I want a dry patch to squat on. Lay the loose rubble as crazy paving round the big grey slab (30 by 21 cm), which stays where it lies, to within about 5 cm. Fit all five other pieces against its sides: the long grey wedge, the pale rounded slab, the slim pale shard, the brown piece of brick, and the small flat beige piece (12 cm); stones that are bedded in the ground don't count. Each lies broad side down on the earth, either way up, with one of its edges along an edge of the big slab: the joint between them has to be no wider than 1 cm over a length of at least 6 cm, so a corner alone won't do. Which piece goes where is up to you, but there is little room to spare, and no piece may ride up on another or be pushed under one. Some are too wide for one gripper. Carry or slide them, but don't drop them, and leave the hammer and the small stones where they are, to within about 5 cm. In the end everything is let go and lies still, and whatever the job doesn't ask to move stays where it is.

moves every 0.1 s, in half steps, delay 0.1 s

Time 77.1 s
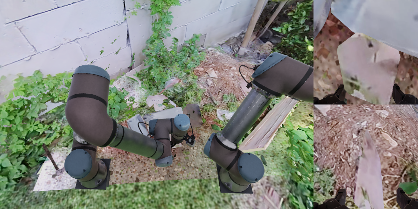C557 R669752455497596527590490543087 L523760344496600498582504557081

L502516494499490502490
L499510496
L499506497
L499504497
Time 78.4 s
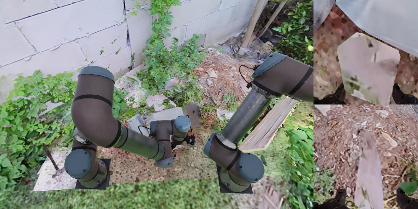C557 R669752455497596527590490543087 L524764343496600497577505564081

L496532513
L495532509
L496530505
L497524503
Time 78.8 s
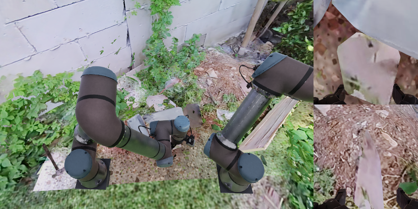C557 R669752455497596527590490543087 L523767344496600497577505564081

L497518501
L497516501
L497514501
L497514501
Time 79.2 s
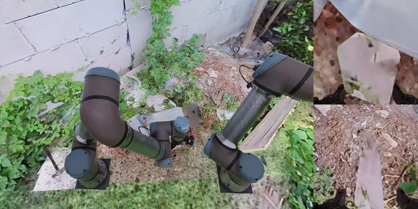C557 R669752455497596527590490543087 L523769345496600497577505564081

L497514501
L500500500
hold
L500498500
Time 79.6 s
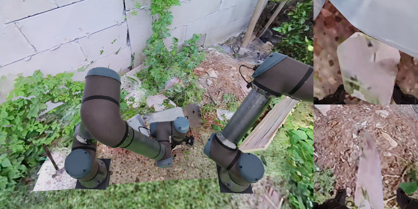C557 R669752455497596527590490543087 L523769345496600497577505564081

L498496499
L498486499
L498486499
L500486500
L500490500
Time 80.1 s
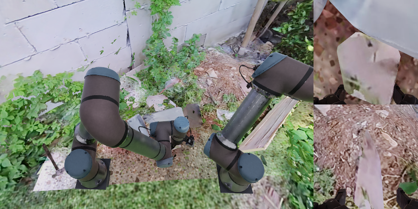C557 R669752455497596527590490543087 L523769345496600497577505564081

L500494500
L502496501
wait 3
L500498500
L500500500
L500502500
L500506500
L500508500
L501510498
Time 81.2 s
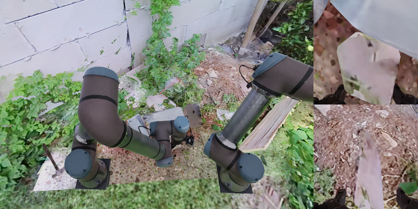C557 R669752455497596527590490543087 L523768345496600497577505564081

L498510499
L498510499
L498510499
L498510499
